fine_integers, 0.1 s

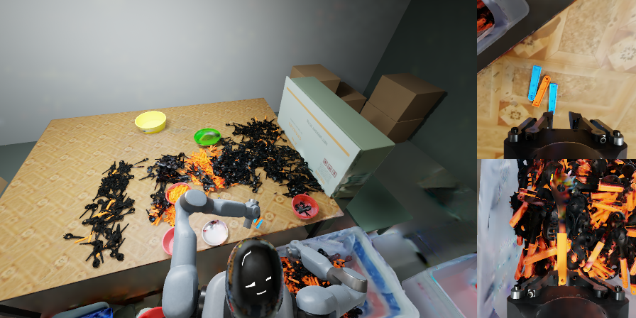R 367 -338 -185, 3 -10 -99, -94 -34 1, 13. L 566 -53 89, 41 -13 -90, 30 95 0, 23. Camera -109 45 1310, 70 2 -71, 7 -100 3
36698,-33791,-18496,25183,-17655,1208,1298,56554,-5320,8873,4090,26697,-891,2338

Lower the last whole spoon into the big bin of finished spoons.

36702,-33929,-19397,25166,-17667,1187,0,56887,-6087,8740,4359,26644,-931,2450
